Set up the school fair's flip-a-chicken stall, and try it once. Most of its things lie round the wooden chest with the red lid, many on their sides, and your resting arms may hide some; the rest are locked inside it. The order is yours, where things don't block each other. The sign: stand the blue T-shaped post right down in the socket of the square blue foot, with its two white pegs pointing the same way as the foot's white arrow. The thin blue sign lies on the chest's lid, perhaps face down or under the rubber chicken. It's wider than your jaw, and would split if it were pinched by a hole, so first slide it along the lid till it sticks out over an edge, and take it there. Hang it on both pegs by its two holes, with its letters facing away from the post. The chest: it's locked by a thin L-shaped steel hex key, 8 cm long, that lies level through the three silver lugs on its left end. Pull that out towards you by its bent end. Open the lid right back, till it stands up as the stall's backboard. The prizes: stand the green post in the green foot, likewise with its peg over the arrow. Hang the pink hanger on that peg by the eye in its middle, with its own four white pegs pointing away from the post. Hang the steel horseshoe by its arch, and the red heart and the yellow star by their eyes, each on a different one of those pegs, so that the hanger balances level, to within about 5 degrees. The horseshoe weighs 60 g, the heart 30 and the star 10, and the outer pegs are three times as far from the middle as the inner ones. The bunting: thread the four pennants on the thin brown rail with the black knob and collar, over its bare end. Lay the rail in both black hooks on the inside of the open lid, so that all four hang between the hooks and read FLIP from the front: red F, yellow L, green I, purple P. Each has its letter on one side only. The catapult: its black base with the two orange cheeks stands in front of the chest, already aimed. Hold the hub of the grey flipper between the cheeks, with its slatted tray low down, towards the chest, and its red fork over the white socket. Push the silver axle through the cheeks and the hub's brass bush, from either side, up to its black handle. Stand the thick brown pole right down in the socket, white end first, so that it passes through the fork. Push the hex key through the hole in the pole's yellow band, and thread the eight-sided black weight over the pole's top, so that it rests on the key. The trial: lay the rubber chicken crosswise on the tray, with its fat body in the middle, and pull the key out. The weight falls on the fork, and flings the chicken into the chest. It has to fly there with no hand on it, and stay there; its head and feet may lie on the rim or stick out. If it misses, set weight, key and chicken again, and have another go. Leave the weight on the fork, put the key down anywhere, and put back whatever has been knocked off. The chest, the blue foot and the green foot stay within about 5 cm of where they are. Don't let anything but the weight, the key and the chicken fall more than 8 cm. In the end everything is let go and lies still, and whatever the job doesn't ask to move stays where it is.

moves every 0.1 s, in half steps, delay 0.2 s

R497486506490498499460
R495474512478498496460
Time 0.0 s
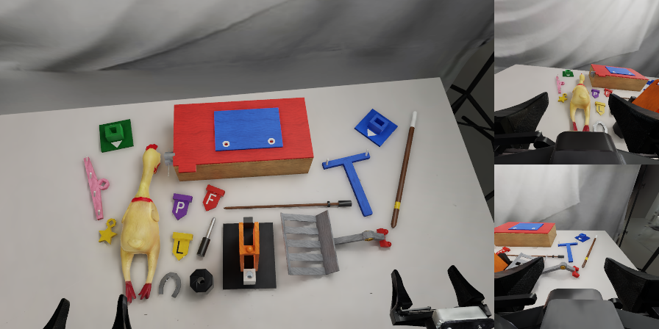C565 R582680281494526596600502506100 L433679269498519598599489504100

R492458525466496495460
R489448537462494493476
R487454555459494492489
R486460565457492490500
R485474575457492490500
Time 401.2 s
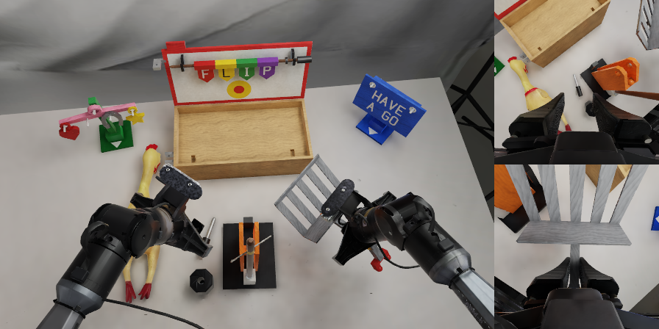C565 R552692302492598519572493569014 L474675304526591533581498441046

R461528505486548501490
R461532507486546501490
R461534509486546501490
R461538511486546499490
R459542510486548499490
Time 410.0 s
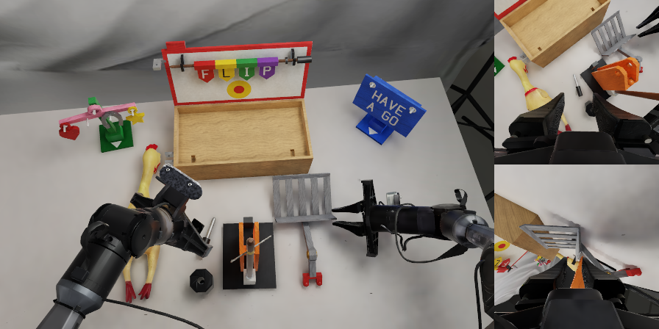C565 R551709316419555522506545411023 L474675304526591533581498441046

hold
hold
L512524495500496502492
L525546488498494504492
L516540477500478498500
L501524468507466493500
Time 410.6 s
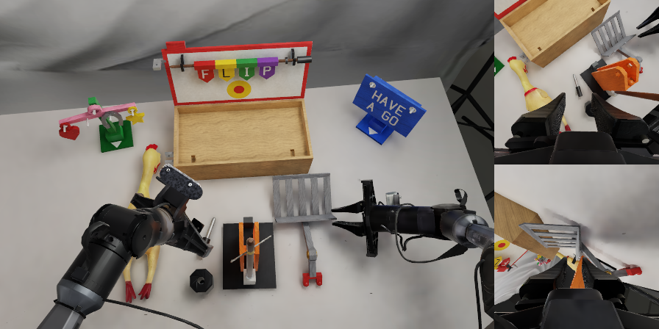C565 R551709316419555522507545411023 L475677304526591533582498442040

L480502470511458485500
L472486477516454481500
L473514490509458485500
L478546498501460490500
L492574505494476499500
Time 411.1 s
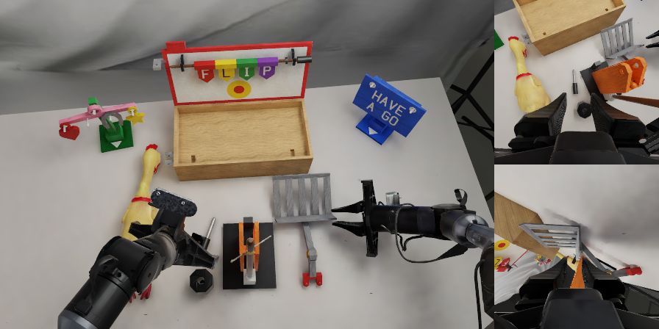C565 R551709316419555522507545411023 L472681298523588543594492467039

L503584510489490507500
L513588511487502513500
L511564507491504511500
L512564505491506513500
L514572505489508515500
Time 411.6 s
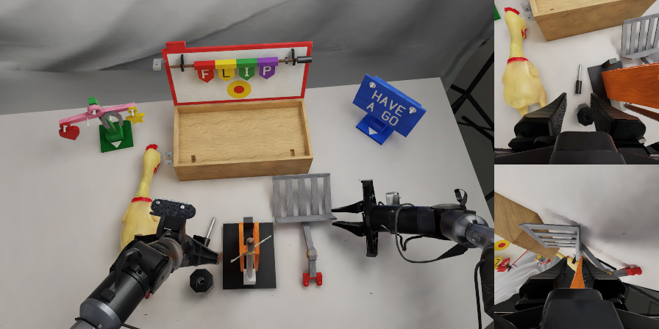C565 R551709316419555522507545411023 L472697299515592537597493477039

L514572505489510515500
L511562507493508509500
L511550509497506506500
L509530509
L505514506
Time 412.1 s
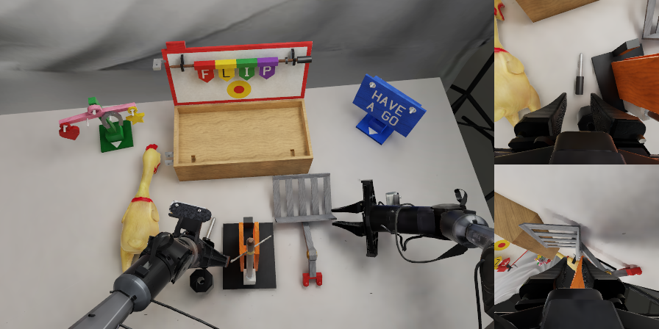C565 R551709316419555522507545411023 L474710300509595529596499473039

R488516501502502500500 L504502504
R478530504 L504500502
R471540506502504502500
R472548504
R478546502500504498500
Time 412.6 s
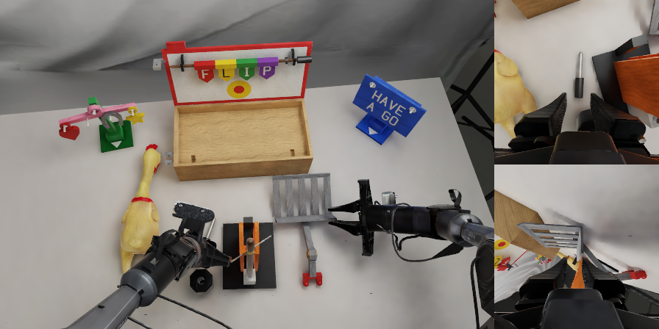C565 R547711317418552523505547412023 L474712300509595528596499473039

R482550498499504494500
R492534495499504494500
R498518496
R503512494
R505512492
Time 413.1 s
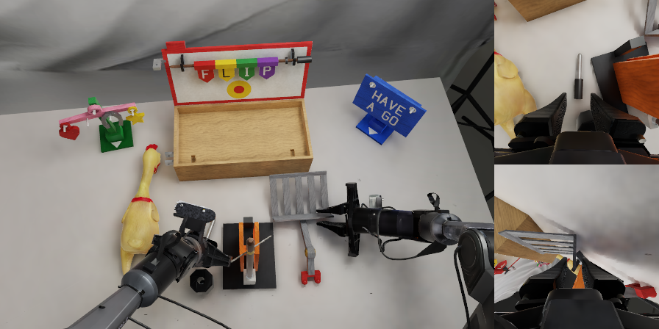C565 R543717319418551525503549413023 L475712300509595529596500472039

R505512492496500496476
R505512492496500496476
R505512492496500496491
R503510492
R503510492
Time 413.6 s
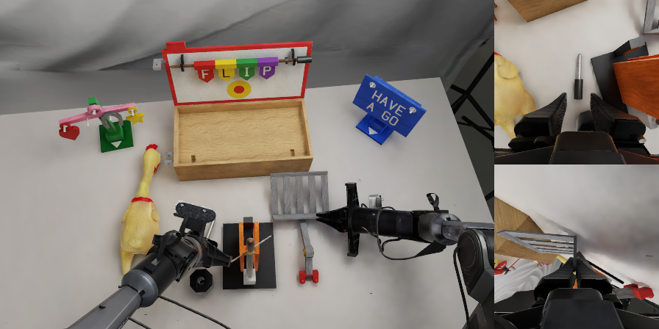C565 R543717319418551526503549413004 L475712300509595530596500472039

R505510492
R505488492
R505464492
R496438498494500497496
R486420501494498501496
R471416510492496503496
R459416512490492503496
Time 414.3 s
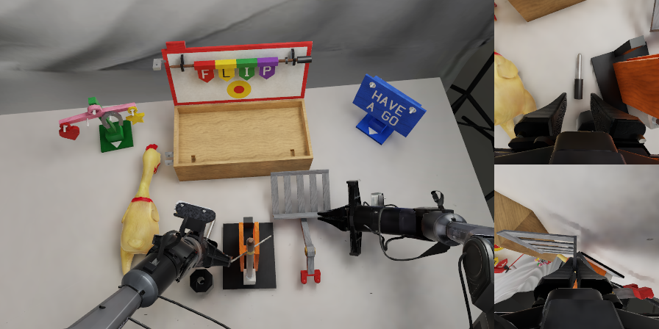C565 R543710319418553524504547412004 L475712300509595529596500472039

R457422512488492505496
R453424512486492503496
R449424512482494502496
R447424511482494500496
R443428513474498500496
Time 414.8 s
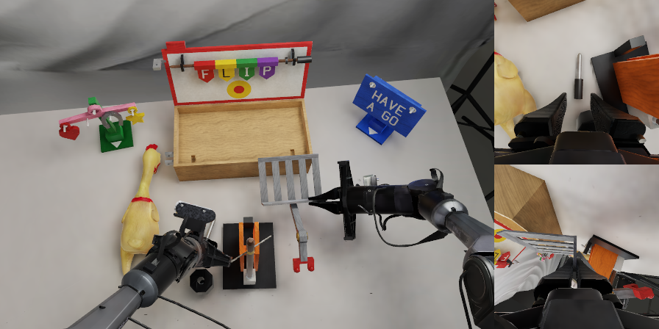C565 R534696323417553516508540409004 L475712300509595529596500472039

R438434517468500497496
R453450512472502496496
R455472508466506495496
R453488506460508495496
R452498502454510494496
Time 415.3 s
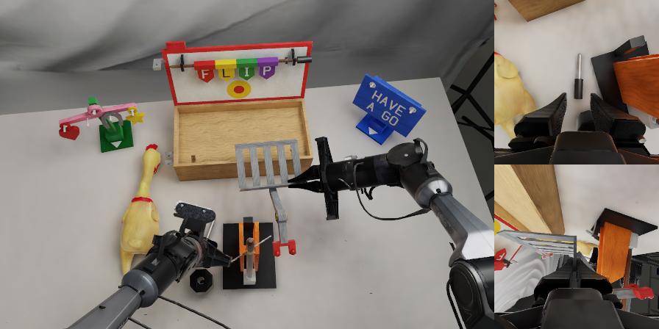C565 R522685327417556505510523403004 L475712300509595529596500472039

R452502496455512492496
R466502493466508495496
R473502490472508496496
R477502486476506496496
R479500486478506496496
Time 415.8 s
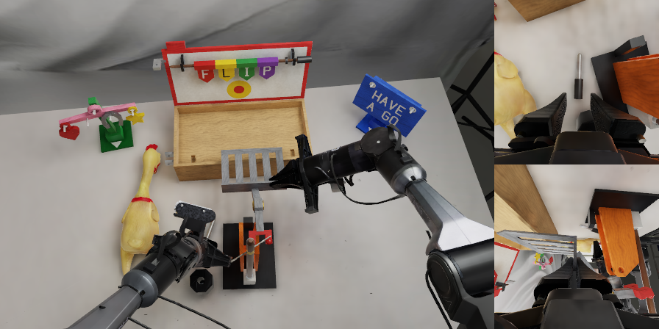C565 R514686326420559494505497400004 L475712300509595529596500472039

R483500488482506496496
R485500487488504499496
R491502487494502499496
R493504485
R493506483
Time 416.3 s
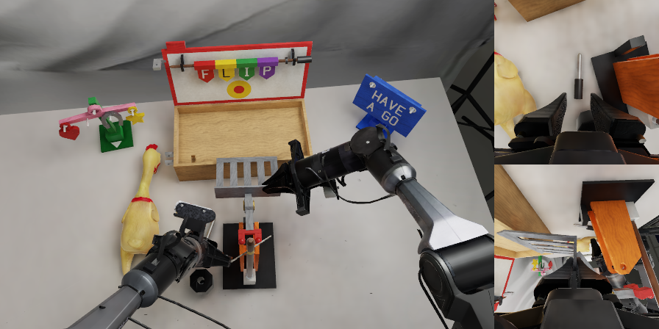C565 R511687324420560490502487401004 L475712300509595529596500472039

R495502488
R496494496
R498490504
R497488506
R499488506
